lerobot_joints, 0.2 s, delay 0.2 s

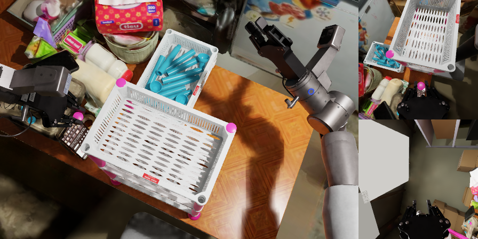R joints 64 13 -62 -38 130 49 46, 603 51 441, 19 85 49, 19 45 -87, 29. L joints -40 115 41 -115 -57 15 -68, 309 322 332, 20 -55 -81, -95 -30 -3, 20. Camera 172 17 1018, 30 14 -94, 43 -90 0
{"right_j1.pos": 64.2, "right_j2.pos": 12.9, "right_j3.pos": -61.6, "right_j4.pos": -38.1, "right_j5.pos": 129.8, "right_j6.pos": 49.0, "right_j7.pos": 45.9, "right_grip.pos": 41, "left_j1.pos": -40.0, "left_j2.pos": 114.9, "left_j3.pos": 40.7, "left_j4.pos": -115.4, "left_j5.pos": -56.8, "left_j6.pos": 14.6, "left_j7.pos": -67.8, "left_grip.pos": 28}

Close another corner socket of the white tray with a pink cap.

{"right_j1.pos": 64.2, "right_j2.pos": 12.9, "right_j3.pos": -61.6, "right_j4.pos": -38.1, "right_j5.pos": 129.8, "right_j6.pos": 49.0, "right_j7.pos": 45.9, "right_grip.pos": 42, "left_j1.pos": -51.7, "left_j2.pos": 120.7, "left_j3.pos": 47.5, "left_j4.pos": -119.6, "left_j5.pos": -70.0, "left_j6.pos": 12.9, "left_j7.pos": -70.6, "left_grip.pos": 0}
